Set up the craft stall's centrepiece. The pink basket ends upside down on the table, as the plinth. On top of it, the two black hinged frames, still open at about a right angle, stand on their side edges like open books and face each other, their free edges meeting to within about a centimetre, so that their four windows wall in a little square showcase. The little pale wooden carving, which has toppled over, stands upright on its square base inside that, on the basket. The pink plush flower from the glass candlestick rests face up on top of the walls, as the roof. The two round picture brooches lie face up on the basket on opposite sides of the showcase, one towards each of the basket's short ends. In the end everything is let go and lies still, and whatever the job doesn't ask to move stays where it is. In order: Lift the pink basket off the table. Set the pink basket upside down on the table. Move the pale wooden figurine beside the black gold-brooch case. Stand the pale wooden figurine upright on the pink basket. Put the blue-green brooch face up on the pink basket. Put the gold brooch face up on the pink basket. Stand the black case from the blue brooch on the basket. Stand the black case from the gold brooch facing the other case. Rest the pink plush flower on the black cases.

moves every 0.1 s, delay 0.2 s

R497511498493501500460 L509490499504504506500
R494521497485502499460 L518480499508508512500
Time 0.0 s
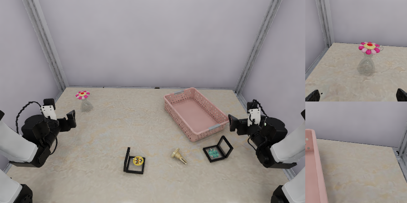C540 R602633390493512599599492508096 L400632388494512599600495506097

R481522496479501498460 L528472497512512517500
R468515497477499497482 L537463495515516520500
R459504501479497497488 L538461494517517519500
R458501502480497497500 L536461493517516518500
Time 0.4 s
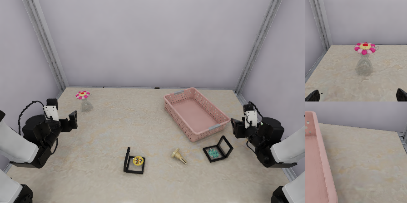C540 R598639388493526596599492510047 L404631388499510599600503501097

R462504500481499497500 L532463493516514516500
R462504499481498497500 L531467492515514515500
R462500499484498498500 L530467491515514515500
R462493501486498499500 L530468491515514515500
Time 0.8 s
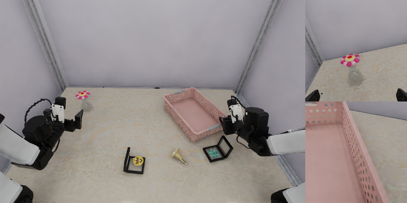C540 R583638389486542590598492520040 L413625387512501599598518488097

R460491502488497499500 L530470490514514515500
R459492502488496499500 L530471490515515515500
R459495503488496499500 L529471490515514514500
R458498502488496499500 L529473490515515514500
